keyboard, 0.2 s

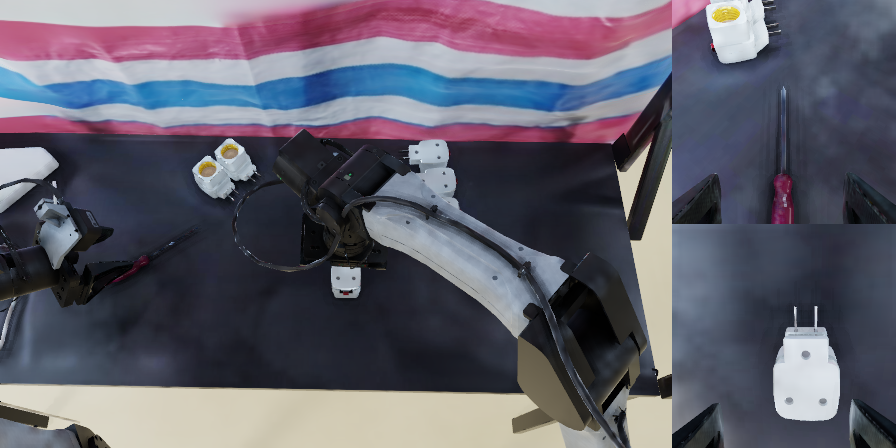R -13 776 289, -11 99 8, 99 11 -2, 62. L -332 793 305, 67 58 46, 58 -2 -81, 60. Camera 877, -2 92 40, 100 2 0

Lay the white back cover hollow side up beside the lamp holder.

R> a1 r1 k1 e2 l1 L> x1
